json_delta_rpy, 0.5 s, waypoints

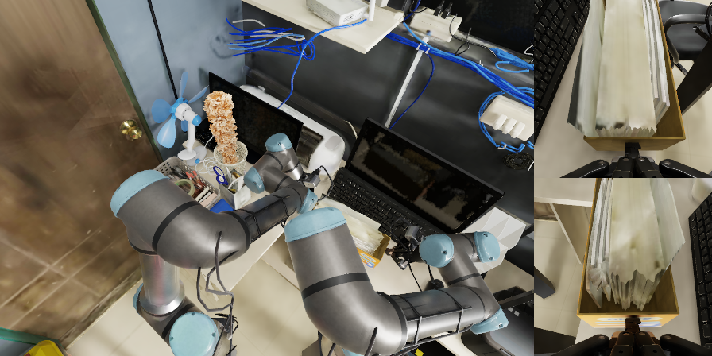R 272 -378 126, 27 42 -87, 84 -54 1, 0. L 433 -122 123, -27 -42 -87, -84 54 0, 0. Camera -97 48 1086, 57 -1 -82, 1 -100 2

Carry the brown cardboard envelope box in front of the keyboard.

{"right": {"position": {"x": -7.3, "y": -21.4, "z": -19.7}, "rotation": {"roll": 0.5, "pitch": 0.0, "yaw": -3.9}}, "left": {"position": {"x": 8.9, "y": -38.2, "z": -16.3}, "rotation": {"roll": -0.3, "pitch": 0.0, "yaw": -4.0}}}
